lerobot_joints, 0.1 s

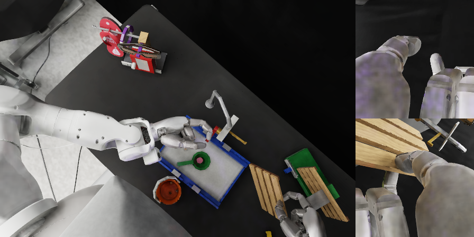R joints 45 -82 28 109 -61 -2 -6, 416 -235 202, 6 74 -67, -92 30 25, 3, tips -36 -93 189, -34 -102 189, -19 -80 96, 0 -82 92, 20 -87 81. L joints 36 -58 21 116 -33 -27 15, 383 32 264, 20 -97 17, 86 8 -51, 21, tips -42 85 194, -39 112 195, -17 78 100, 1 80 93, 21 83 84. Camera 261 25 998, 15 14 -98, 68 -73 0
{"right_j1.pos": 44.6, "right_j2.pos": -81.8, "right_j3.pos": 28.4, "right_j4.pos": 109.3, "right_j5.pos": -61.5, "right_j6.pos": -2.0, "right_j7.pos": -6.2, "right_grip.pos": 3, "right_thumb_x.pos": -36.0, "right_thumb_y.pos": -92.8, "right_thumb_z.pos": 188.8, "right_index_x.pos": -34.3, "right_index_y.pos": -102.1, "right_index_z.pos": 189.1, "right_middle_x.pos": -19.2, "right_middle_y.pos": -79.7, "right_middle_z.pos": 96.3, "right_ring_x.pos": 0.2, "right_ring_y.pos": -82.2, "right_ring_z.pos": 92.4, "right_little_x.pos": 20.1, "right_little_y.pos": -87.4, "right_little_z.pos": 80.9, "left_j1.pos": 36.4, "left_j2.pos": -57.9, "left_j3.pos": 21.1, "left_j4.pos": 116.1, "left_j5.pos": -33.4, "left_j6.pos": -26.9, "left_j7.pos": 14.5, "left_grip.pos": 22, "left_thumb_x.pos": -41.6, "left_thumb_y.pos": 84.9, "left_thumb_z.pos": 194.5, "left_index_x.pos": -39.0, "left_index_y.pos": 112.3, "left_index_z.pos": 194.6, "left_middle_x.pos": -16.7, "left_middle_y.pos": 78.4, "left_middle_z.pos": 100.4, "left_ring_x.pos": 1.1, "left_ring_y.pos": 79.9, "left_ring_z.pos": 92.8, "left_little_x.pos": 20.8, "left_little_y.pos": 82.6, "left_little_z.pos": 84.4}

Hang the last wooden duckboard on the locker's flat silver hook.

{"right_j1.pos": 45.5, "right_j2.pos": -81.6, "right_j3.pos": 28.5, "right_j4.pos": 108.9, "right_j5.pos": -64.7, "right_j6.pos": -0.8, "right_j7.pos": -8.8, "right_grip.pos": 0, "right_thumb_x.pos": -36.3, "right_thumb_y.pos": -92.3, "right_thumb_z.pos": 189.1, "right_index_x.pos": -34.3, "right_index_y.pos": -102.2, "right_index_z.pos": 189.2, "right_middle_x.pos": -19.2, "right_middle_y.pos": -79.7, "right_middle_z.pos": 96.3, "right_ring_x.pos": 0.2, "right_ring_y.pos": -82.2, "right_ring_z.pos": 92.4, "right_little_x.pos": 20.0, "right_little_y.pos": -87.5, "right_little_z.pos": 80.8, "left_j1.pos": 36.4, "left_j2.pos": -57.9, "left_j3.pos": 21.1, "left_j4.pos": 116.1, "left_j5.pos": -33.4, "left_j6.pos": -26.9, "left_j7.pos": 14.5, "left_grip.pos": 25, "left_thumb_x.pos": -41.4, "left_thumb_y.pos": 85.2, "left_thumb_z.pos": 194.4, "left_index_x.pos": -38.9, "left_index_y.pos": 111.9, "left_index_z.pos": 194.4, "left_middle_x.pos": -16.7, "left_middle_y.pos": 78.4, "left_middle_z.pos": 100.4, "left_ring_x.pos": 1.2, "left_ring_y.pos": 79.7, "left_ring_z.pos": 92.9, "left_little_x.pos": 20.8, "left_little_y.pos": 82.6, "left_little_z.pos": 84.4}
